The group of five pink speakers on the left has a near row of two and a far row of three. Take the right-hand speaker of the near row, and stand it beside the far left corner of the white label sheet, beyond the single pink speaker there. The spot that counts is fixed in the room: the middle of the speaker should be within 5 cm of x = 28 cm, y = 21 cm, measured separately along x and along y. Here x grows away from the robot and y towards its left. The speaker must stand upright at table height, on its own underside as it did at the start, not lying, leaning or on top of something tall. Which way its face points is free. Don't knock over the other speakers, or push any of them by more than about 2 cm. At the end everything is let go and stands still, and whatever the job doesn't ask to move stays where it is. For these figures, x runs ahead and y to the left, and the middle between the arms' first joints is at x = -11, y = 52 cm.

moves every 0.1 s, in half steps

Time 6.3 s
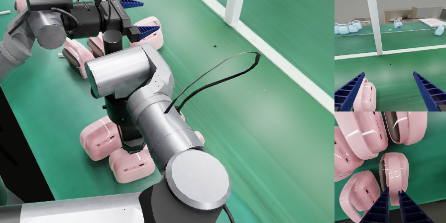C556 R478679336500600500533500406020e507600279 L490649426586523545546503411104e378649359

R500500500500500500481
R500500498500500500481
R500500498500500500481
R501476496
R499452494
R498440498
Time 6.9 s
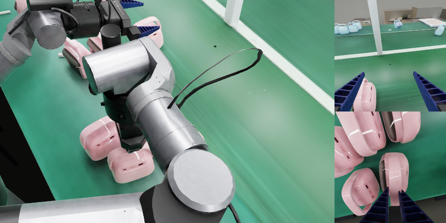C556 R478673335500600499533499406020e508598279 L490649426586523545546503411104e378649359

R496444497
R498468500
R500488502
R500496500
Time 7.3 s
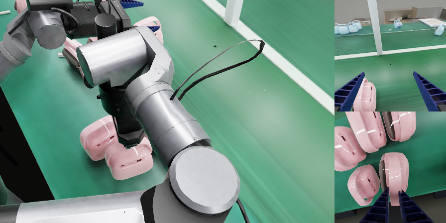C556 R478668334500600500533500406020e508595278 L490649426586523545546503411104e378649359

R500496500
R502496500
R502496500
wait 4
R499474496
R496448489
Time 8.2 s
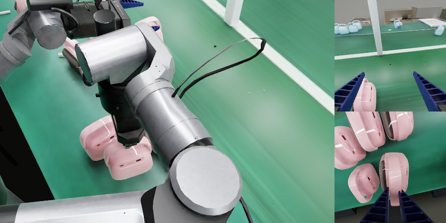C556 R477664333500600499533499406020e509592277 L490649426586523545546503411104e378649359

R503418480
R507400469
R534406465e517420456
R555420460e513420439
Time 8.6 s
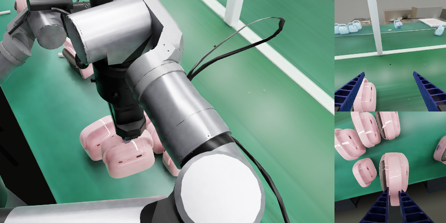C556 R481646326499600500533500406020e512581271 L490649426586523545546503411104e378649359

R570454464
R565480472
R565490473
R541494482e500476472
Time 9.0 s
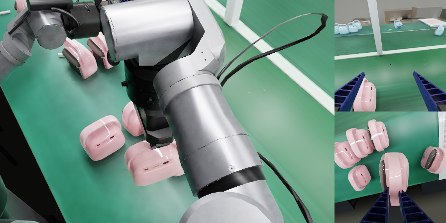C556 R494640320500600500534500406020e513575260 L490649426586523545546503411104e378649359

R543504484e498476473
R558510479
R569512474
R543510484
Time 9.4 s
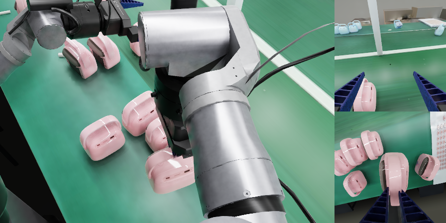C556 R505641316500600500534500406020e513572254 L490649426586523545546503411104e378649359

R541520482
R550532475
R561538469
R537526481e498498488
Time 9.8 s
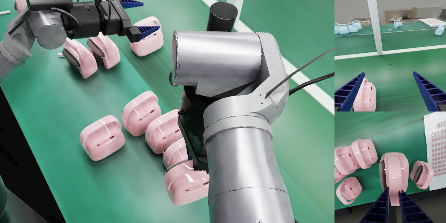C556 R515647312500600500534500406020e513574250 L490649426586523545546503411104e378649359

R535530481e500498490
R542540476
R552550467
R532534479
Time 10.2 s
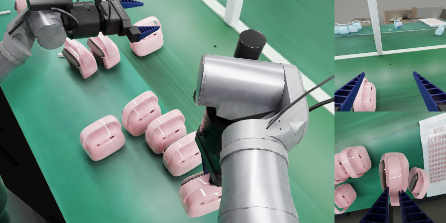C556 R523654307500600500534500406020e512575247 L490649426586523545546503411104e378649359

R532534479
R540546476
R548556467
R532536479
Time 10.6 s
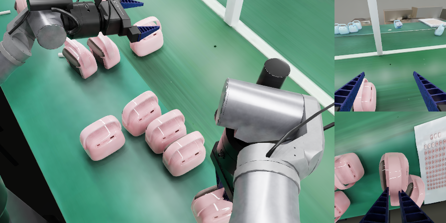C556 R530662303500600500534500406020e512579245 L490649426586523545546503411104e378649359

R522540485
R522548487
R523550481
R520540487
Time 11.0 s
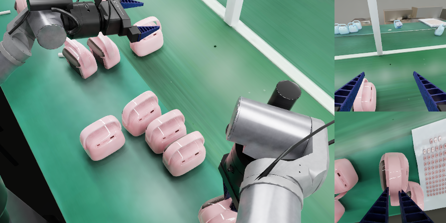C556 R535670300500600500533500406020e512582246 L490649426586523545546503411104e378649359

R514532490
R509528491
R505524495
R503522494
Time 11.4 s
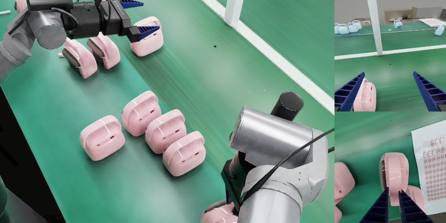C556 R536675300500600500533500406020e512584246 L490649426586523545546503411104e378649359

R503520494
R503518496
R503518496
R503518496e498520502
